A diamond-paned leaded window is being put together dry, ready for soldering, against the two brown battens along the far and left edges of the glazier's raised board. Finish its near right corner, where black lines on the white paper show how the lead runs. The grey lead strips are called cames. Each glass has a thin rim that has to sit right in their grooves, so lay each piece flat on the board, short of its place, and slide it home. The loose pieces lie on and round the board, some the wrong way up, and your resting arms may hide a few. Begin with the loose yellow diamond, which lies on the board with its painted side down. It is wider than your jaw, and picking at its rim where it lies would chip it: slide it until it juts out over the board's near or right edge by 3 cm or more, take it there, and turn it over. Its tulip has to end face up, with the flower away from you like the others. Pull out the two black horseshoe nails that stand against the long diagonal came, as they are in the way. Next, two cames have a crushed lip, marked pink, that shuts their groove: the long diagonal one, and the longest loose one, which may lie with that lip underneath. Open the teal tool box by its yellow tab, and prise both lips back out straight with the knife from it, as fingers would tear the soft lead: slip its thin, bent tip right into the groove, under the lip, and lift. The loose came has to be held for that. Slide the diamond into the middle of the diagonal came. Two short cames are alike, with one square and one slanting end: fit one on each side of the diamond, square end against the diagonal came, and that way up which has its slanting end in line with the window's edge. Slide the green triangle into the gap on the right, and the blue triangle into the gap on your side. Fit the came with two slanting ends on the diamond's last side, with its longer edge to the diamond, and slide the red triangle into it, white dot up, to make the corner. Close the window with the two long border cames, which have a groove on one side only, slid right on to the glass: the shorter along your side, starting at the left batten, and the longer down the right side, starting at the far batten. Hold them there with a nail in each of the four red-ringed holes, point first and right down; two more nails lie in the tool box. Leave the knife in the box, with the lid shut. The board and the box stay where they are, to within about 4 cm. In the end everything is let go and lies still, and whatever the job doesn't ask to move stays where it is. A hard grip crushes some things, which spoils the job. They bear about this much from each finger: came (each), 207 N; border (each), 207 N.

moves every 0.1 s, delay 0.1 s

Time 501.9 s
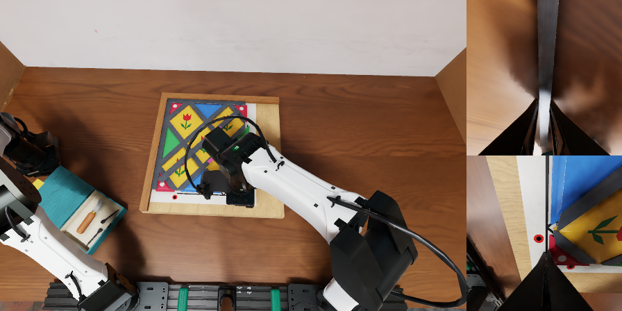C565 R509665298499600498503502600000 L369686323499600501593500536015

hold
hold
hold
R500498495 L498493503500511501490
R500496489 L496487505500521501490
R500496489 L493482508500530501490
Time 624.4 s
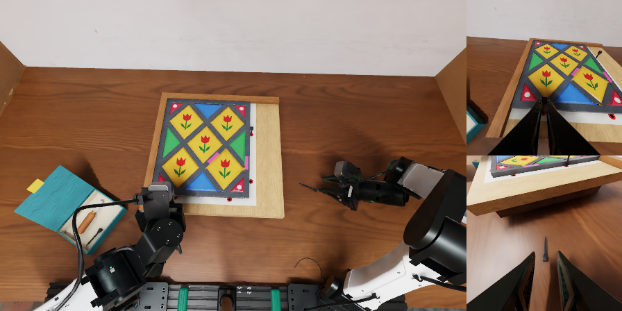C565 R568675309422555530537501593031 L466653299503543590600494500007

L498507498
L498507498
L498506498
L498504499
L499502500
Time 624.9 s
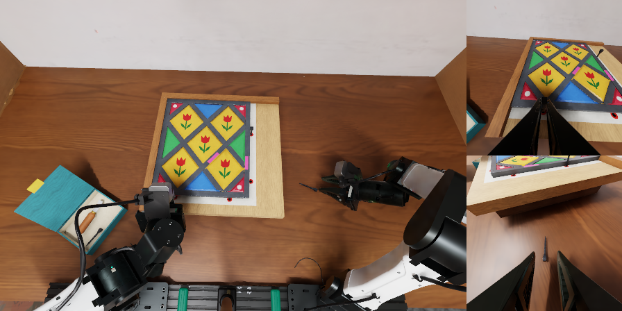C565 R568675309422555530537501593031 L465654299502544590600495500007

L499502500
hold
L499501499
hold
L499502500499500501500
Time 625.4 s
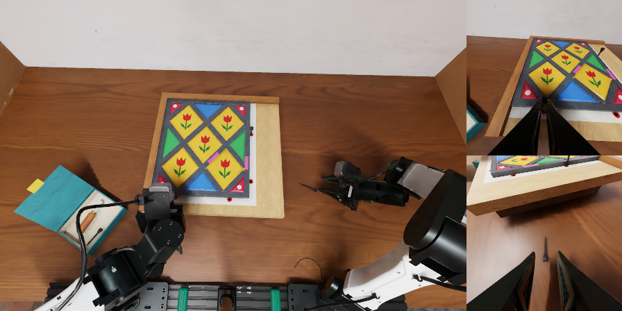C565 R568675309422555530537501593031 L465655298502544590600496500007

L500503500
L501504501
L501505501499500502500
L501504501
L500502500
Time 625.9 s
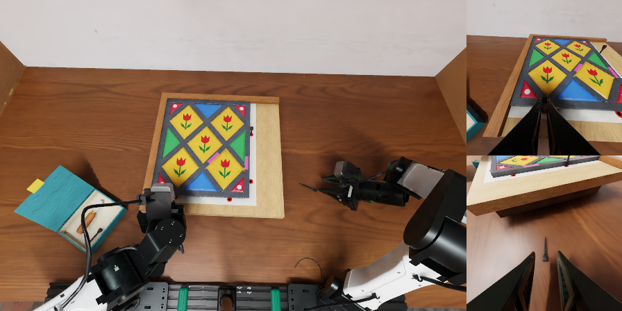C565 R568675309422555530537501593031 L465657299501545589600497500007

hold
hold
L500503500
L500506501499500501500
L500507500
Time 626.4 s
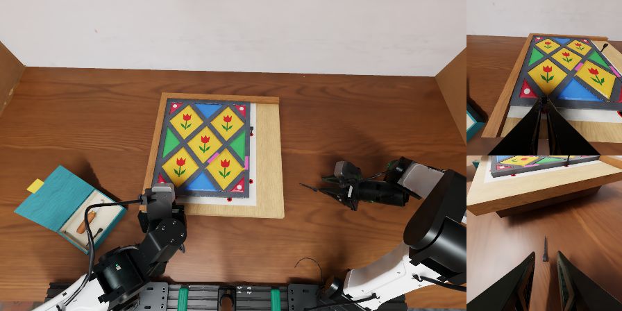C565 R568675309422555530537501593031 L465658299501545589600498500007

L501508500498500503500
L502508500
L501508501499500502500
L501504500
L501502500
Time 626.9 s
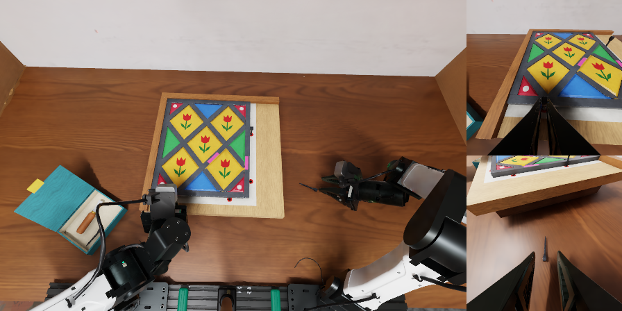C565 R568675309422555530537501593031 L466660299499547588600501500007

L501502500
L501502500
L501502500
L501502500
L501502500
L501502500
R496509501500502500500 L501503500499500500517
R491518502500503500500 L501502500499500500517
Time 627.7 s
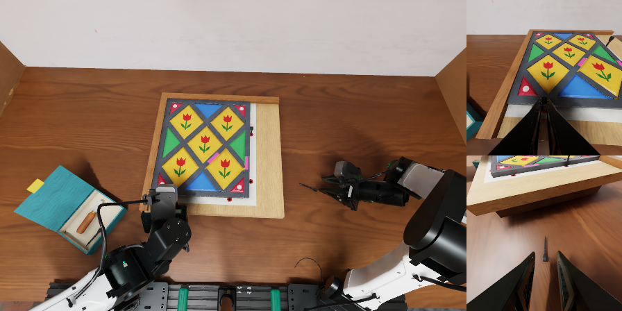C565 R569675309423556531537500593031 L466661299499547588600501501009

R489517498498503501500 L500502500499500500510
R487516493495502504500 L501492498502500496500
R489515494495501504500 L501486497504501493500
R489516494496500504500 L501484497505501492500
R488515493495500504500 L501489498503500494500
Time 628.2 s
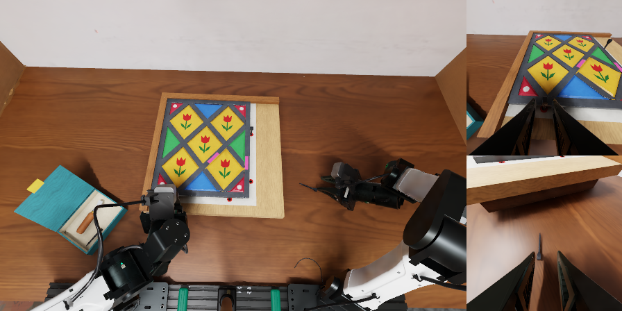C565 R569680311426557536541496591031 L466658299501545589600497501022

R488515492495499505500 L501494497501500496500
R488513492495499504500 L501493497501500496500
R489514492496499504500 L501490497503501495500
R489513493496499504500 L501487498504500494500
R489514492495499504500 L501489498503500495500
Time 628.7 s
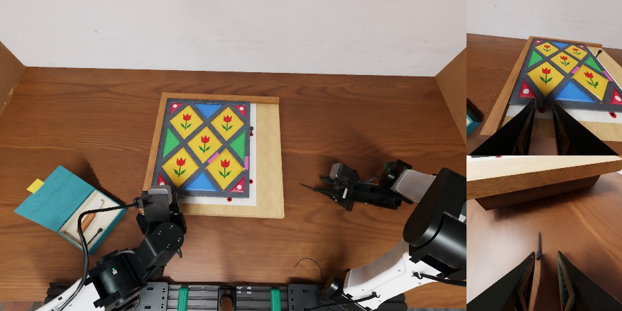C565 R569681311426557536541496591031 L466655298504541591600490500022

R489514492495499504500 L500491498502500496500
R489513492496499504500 L499493498502500498500
R488511492496499504500 L500494499
R488510492495499504500 L500497499
R489510492495499504500 L499498500
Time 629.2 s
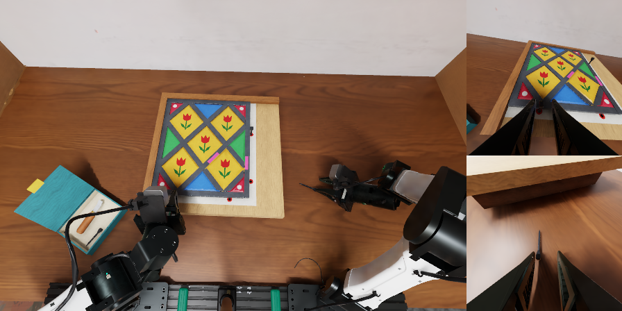C565 R569683311426557536541496591031 L466652297506539592599486499022

R489510492496499504500 L499498500
R491508494497499503500 L499498500
R494503497498500503500 L499498500
R497500499
hold
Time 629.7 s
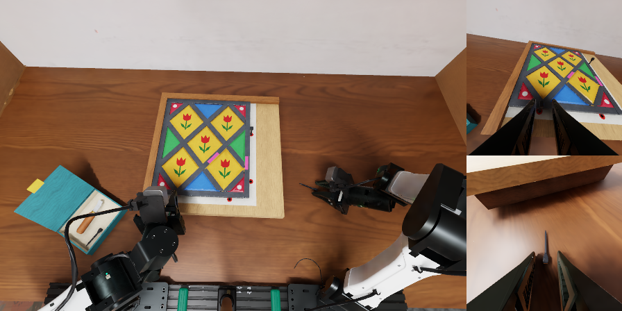C565 R567685309424556533540501592031 L466652297506538592599486499022

R499500500500500501491
R500500500500500500491
R500500500500500500482
R501500500500500500484
R501500500500500500488
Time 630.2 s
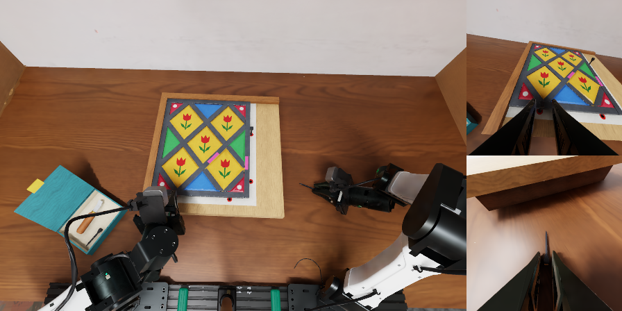C565 R566685309423555533540501592007 L466652297506538592599486500022

R500500500500500500492
R501500500500500499494
R501500500500500499495
R501500500500500499495
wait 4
R501484501505500496494 L491498499494500509500
R501468501510500493494 L482497499489500518500
R501452502513500491494 L479491501487501522500
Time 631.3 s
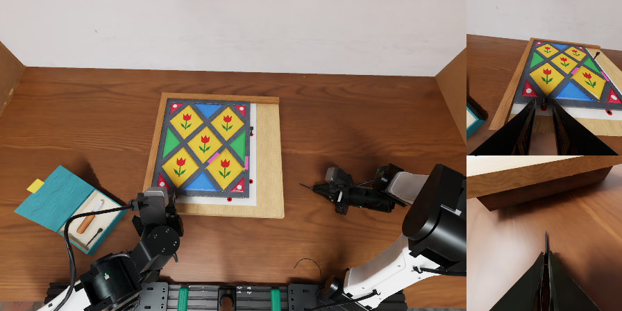C565 R566684309424556534540499591006 L463654296502544590600494500022

R500444503512501491494 L479489502486502523500
R495438500501504497494 L478494500482504523500
R492433499492506501494 L478497500479505522500
R493433505487509504494 L478498499477507520500
R495435509485512504494 L478500498475508518500
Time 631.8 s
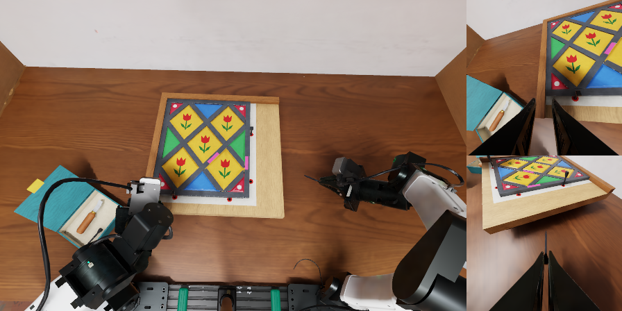C565 R564660307427558537543496590006 L451652295483563576596528499022

R489457506476518507494 L477501496472510515500
R485477504468522509494 L477501495471511512500
R481490500461527510494 L477500494470513507500
R481493500458530510494 L477501493469514502500
R481492500458533509494 L477501492469516496500
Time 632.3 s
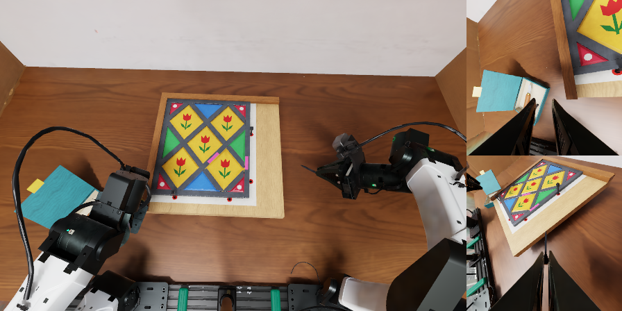C565 R556649307428562529558533574006 L436653291470583547588543480022

R481490501458535508494 L478502492469518491500
R481490501458536507494 L478508491472519485500
R481490501459537506494 L478513491476519480500
R481490501460539505494 L478529489481519474500
R480490502461540503494 L479541490486518469500
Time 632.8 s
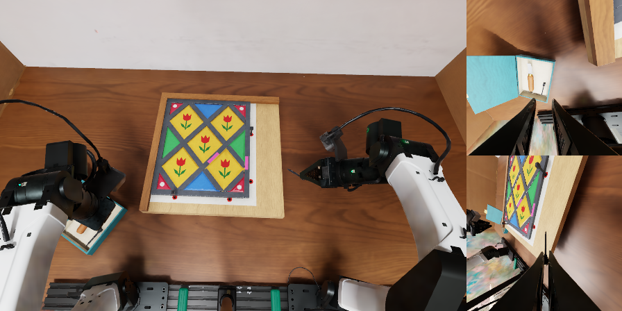C565 R545649305430569519572567518006 L421656284483598508589519458022

R481489503462541502494 L479550489494517465500
R481489505464542501494 L481554488499516463500
R481489505465543500494 L494537491503513472500
R481489505466544499494 L506519497505511482500
R481489506467546499494 L510505504507507490500
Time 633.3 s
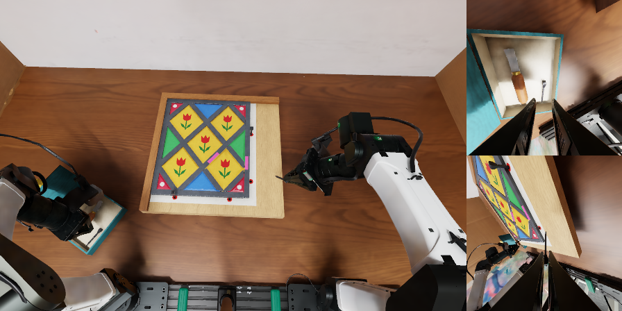C565 R534648303436576511563560451006 L410673278519598494583480448022

R481489506468547498494 L508504503505503493500
R481490506469547498494 L507504501503500494500
R481491506470548498494 L506504501502499495500
R484498507474544497494 L505504500501499496500
R487504508478539497494 L504503499501499497500
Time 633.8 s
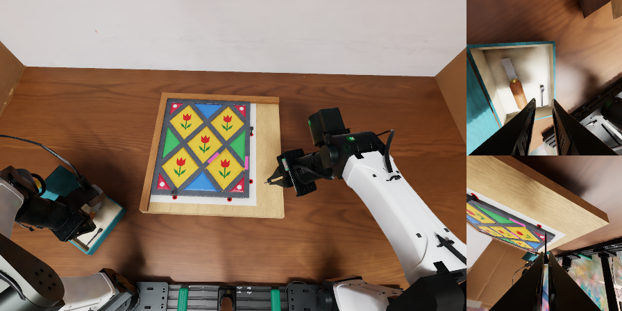C565 R524648303443582507526526407006 L412673278524597497579479443022

R494509509484527496494 L502502499
R499515507488517496494
R502512506493509496494
R502506505497505497494
R502502503500502497494
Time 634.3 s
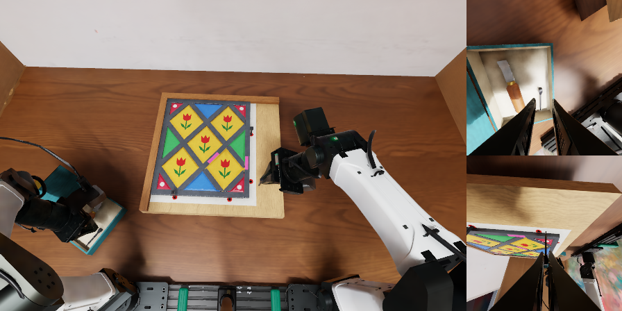C565 R521652305447584506500507400006 L412674278526596498579477443022

R502501503501501497494
R502501503
R502501503
R502501503
R501500503
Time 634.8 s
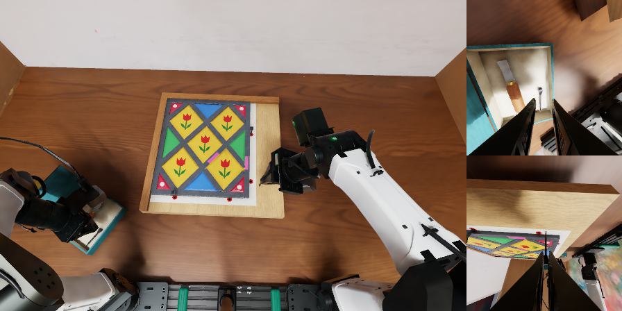C565 R522652305448585506499507400006 L412674278526596498579477443022

R500499503
R500499502
R499498502
R499498502
R499498502
R499498502
R500498501
R500498501
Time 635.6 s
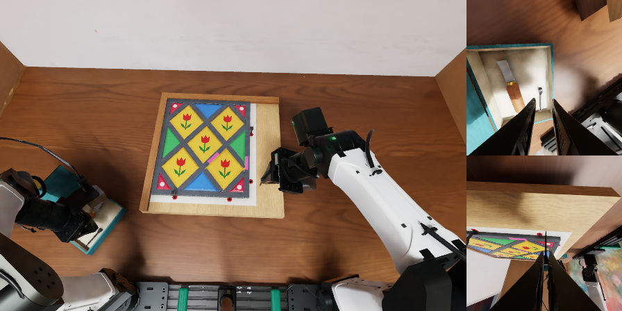C565 R522653305449586507499507400006 L412674278526596498579477443022

hold
hold
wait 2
R496501502
R493502504499500500494
R491503505
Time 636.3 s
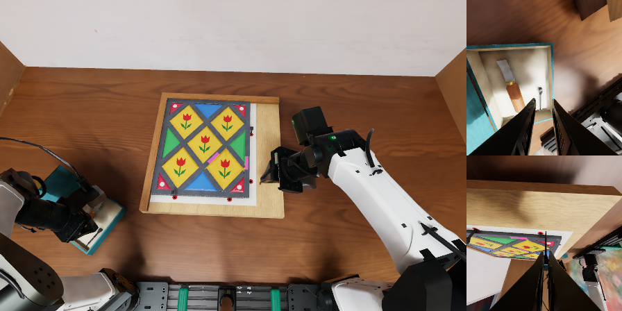C565 R521652306449586507499508400006 L412674278526596498579477443022

R491503505
R493502504
R493502505
R493503505498501499494
R493504505
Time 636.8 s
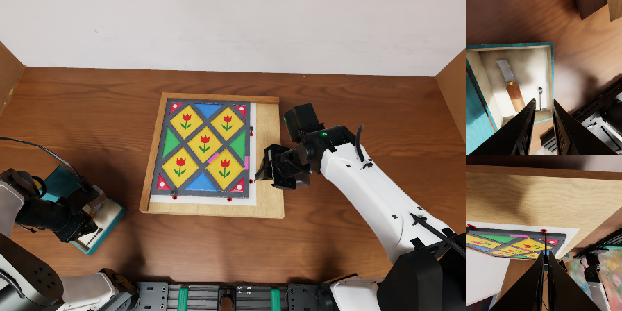C565 R518653308449586506500507400006 L412674278526596498579477443022

R496503503
R499502501
hold
hold
hold
R500503500
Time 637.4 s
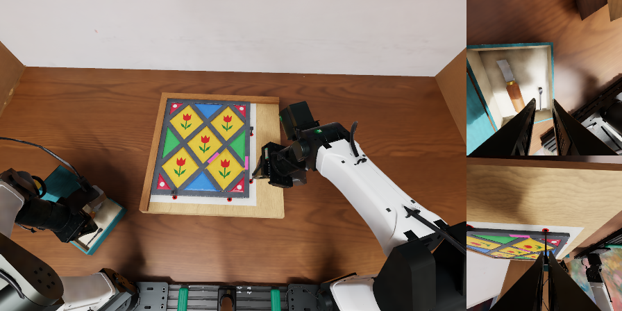C565 R517654309449586505500506400006 L412674278526596498579477443022

R501504501499501500494
R500506501498501500494
R500507500
R500507500498500499494
R500507500
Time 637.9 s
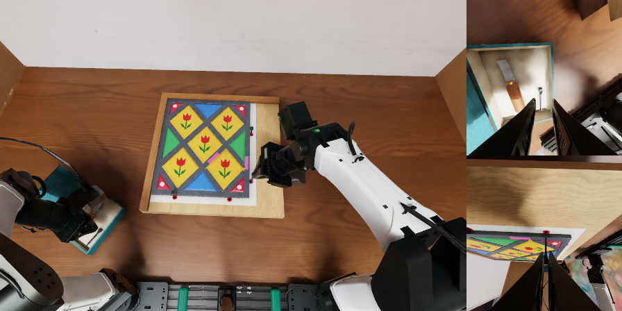C565 R516655309450586505499505400006 L412674278526596498579477443022

R500507499
R501507499
R501507499
R501507498
R501507498
R501507498
R501507498
R501507498
R501503497
R501499496499500500494
R501496496501500500494
R501493495502500501494
R501493495
R501493495
R501493495
R502493495
R502493496
R502493496
R501495495
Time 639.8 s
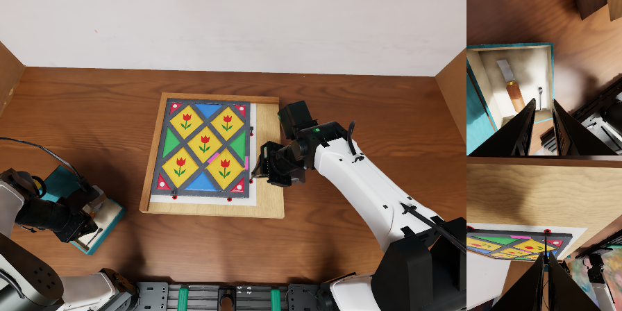C565 R516653310449586506499507400006 L412674278526596498579477443022

R501498496
R501501497
R501502498
R501501498
hold
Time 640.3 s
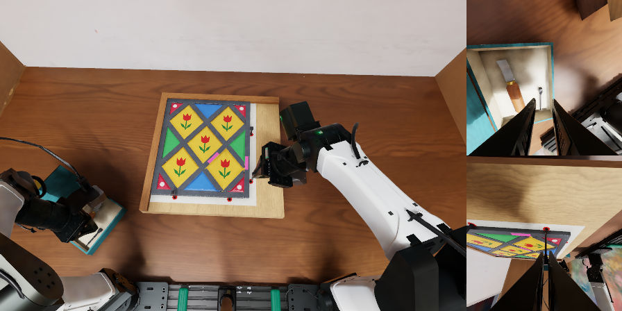C565 R516653309449586507499507400006 L412674278526596498579477443022

hold
R500502500499500500494
R500505500498500499494
R500505500
R500504500
R500504501
R500504501
R499504501
R499504501
R499504501
R500504501
R500502501
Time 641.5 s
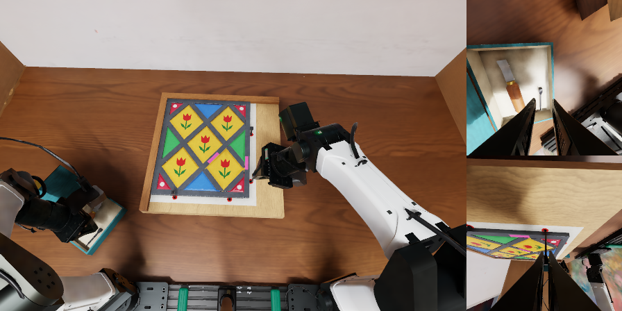C565 R517654308450586506499506400006 L412674278526596498579477443022

hold
hold
R499499502
hold
R499499502
R499498502
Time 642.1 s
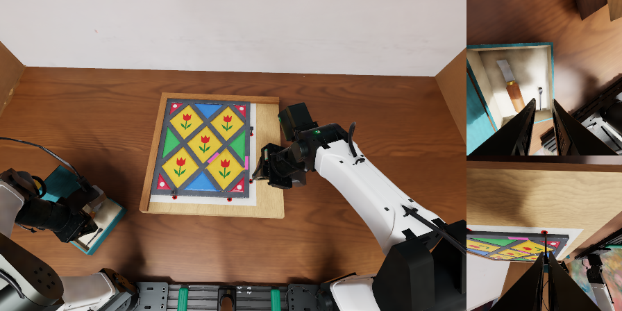C565 R517655308450586505499505400006 L412674278526596498579477443022

R499498502
R499498502
R500498501
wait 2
R500499501
R500500501
R500502501
R500504501499500500494
R500506501
R500507501498500500494
R500506501
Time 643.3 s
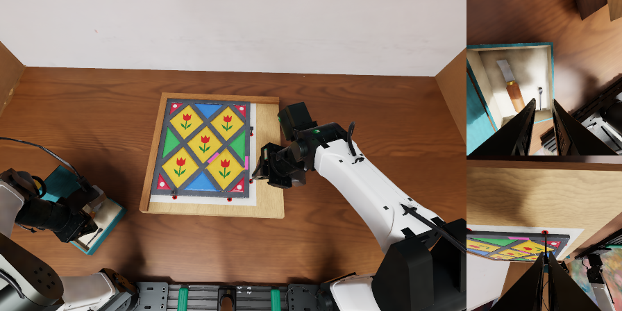C565 R516655309450586505499505400006 L412674278526596498579477443022

R500506501
R500506500
R501506500
R501504499
R501501499
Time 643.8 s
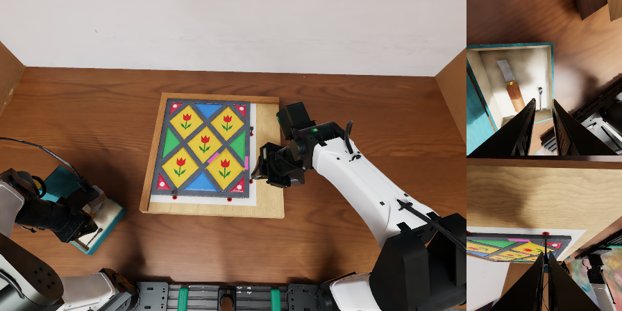C565 R516656309450586504499504400006 L412674278526596498579477443022

R501501498
R501501498
R501501498
R501501498
R501501498
R501501498
R500501498
R500501498
R501501498
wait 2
R500503499
R500506500498500499494
R500508500
R500510501497500498494
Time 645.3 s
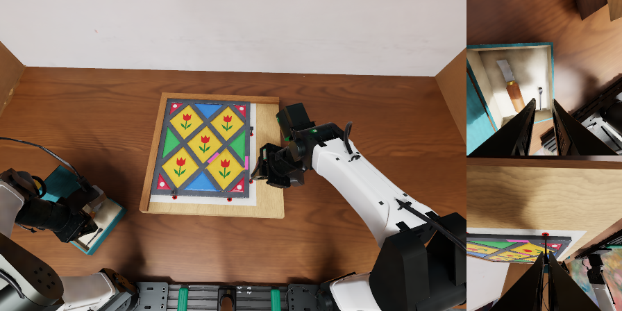C565 R516656309449586503499504400006 L412674278526596498579477443022

R501513501496500498494
R501513502496500498494
R501510502497500498494
R501507501
R501505502
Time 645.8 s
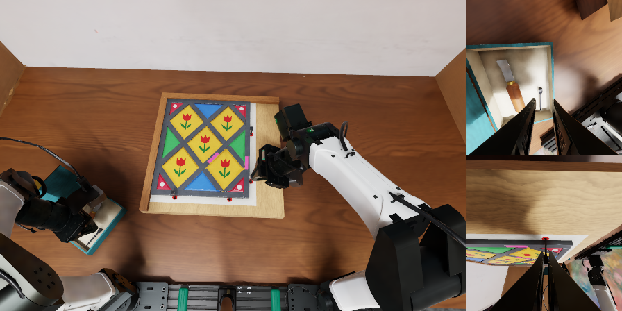C565 R516659309450586501499501400006 L412674278526596498579477443022

R501504501
R500504501
R500504502
R501504502
R501502503
R501500503
R500500502
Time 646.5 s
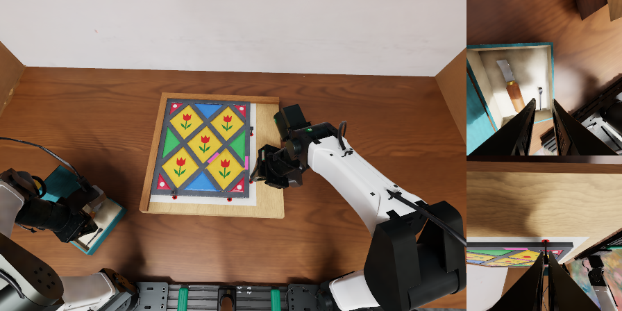C565 R516660309450587500499500400006 L412674278526596498579477443022

R500500502500500499517 L500500500494501504500
R500500502500500500517 L500501499489502508500
R501490503503500501513 L498502499485503512500
R500475503507500503500 L496501499482503513500
R500464503511500504500 L493500499481503515500
R500456505514500505500 L492500499482503516500
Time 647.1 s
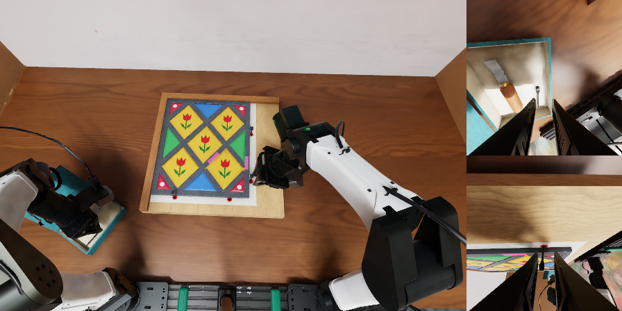C565 R517661309453588499499499400022 L414675277517597483578476443022

R499462505512500505500 L492499500487501513500
R499474505508500504500 L492498500487501513500
R499483504505500503500 L492498501486502514500
R499484503504500503500 L493504502489502511500
R499484504505500503500 L493510502494501508500
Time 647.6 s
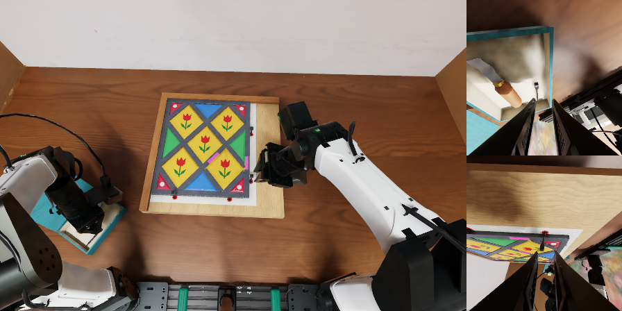C565 R517654309451587505500505400022 L413676276504593464580476445022

R499485504505500503500 L493512503498500506500
R499486504504500503500 L496512502498501504500
R499489503503501503500 L500512497497501502500
R499494501 L501509496496501501500
R498498499 L501505496497502501500
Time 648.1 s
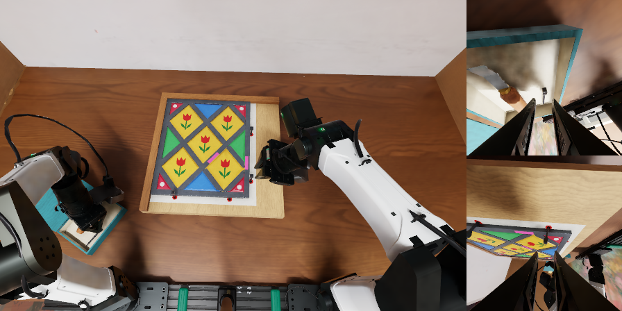C565 R517651310450586508499509400022 L411680278499593463581479446022

L501503497497502501500
L501502498497502501500
L501502498497502501500
L501502498498502501500
R500502499 L500502498
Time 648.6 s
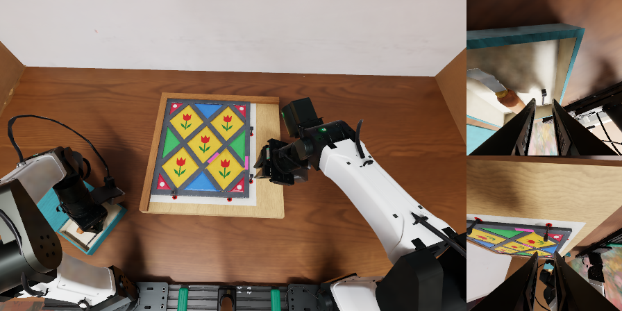C565 R517650310449585509500510400022 L411680277498593462581479445022

R501502499 L500504498
R501502499 L500507499
R501502499 L500509499
R501502499 L501509499
R501502499 L501506499
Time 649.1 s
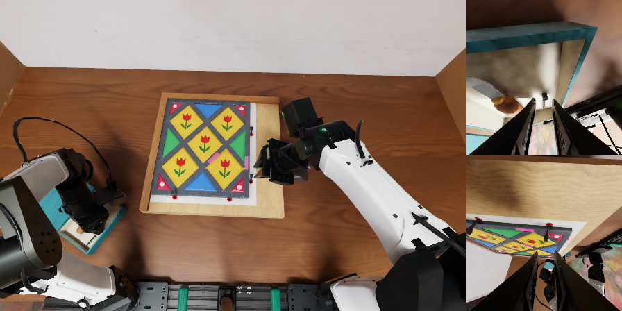C565 R517650310448585509499510400022 L411683277497592461581479445022

R501502499 L501503500
R500502499
R500502499
R500502499
R500502499
R500502499
L500501500500500499495
L501501500499500499495
L501501500499500499490
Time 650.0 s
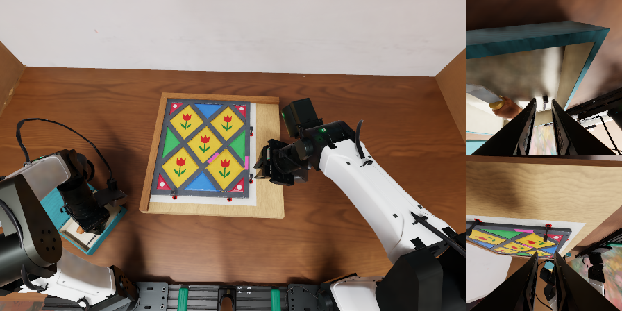C565 R517650310449585508499509400022 L411684277497592461581480444020

L501500499499500499491
L502500498499499499493
L500500499500499499495
L500500500500500500495
L500499500500500500495
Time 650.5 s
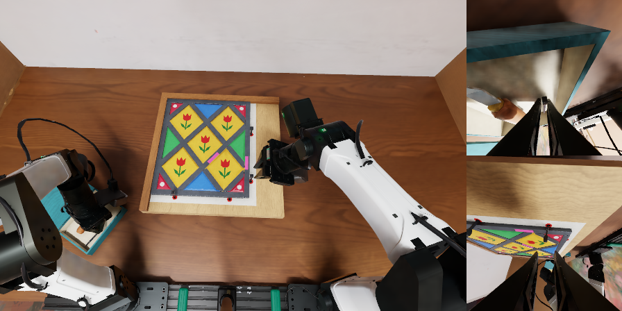C565 R517650310449585508499509400022 L411684277497592460580478445008

L499499500500500500495
L499500500500500500505
hold
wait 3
R520491502509493495500 L500491500503500501500
R539482504518487490500 L500482500505500502500
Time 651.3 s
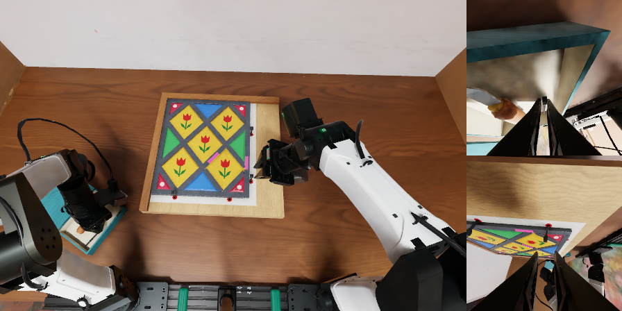C565 R517650310449585508499509400022 L411684277497592460580478445008

R557480505526481484500 L500474501507500503500
R564481507531477480500 L499470503510500505500
R568490503530473475500 L498469504510500505500
R570498500526472471500 L498469503510500505500
R571500497523470468500 L497469504510500505500
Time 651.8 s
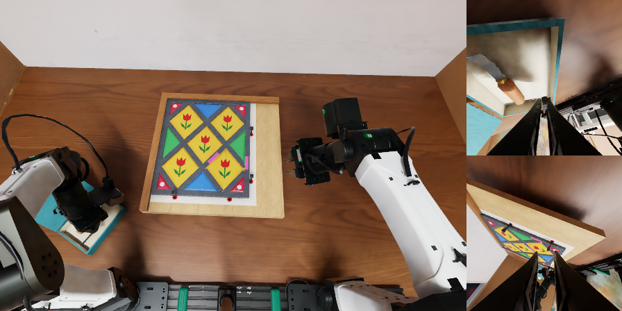C565 R538645311461588526521536409022 L412675276495594466581484443008

R571499495520469466500 L496468507512500505500
R571498493516468464500 L496467508512500505500
R570497491513468462500 L496465510513500505500
R570497489509468461500 L496465509513500505500
R571497487506468460500 L496465509513500505500
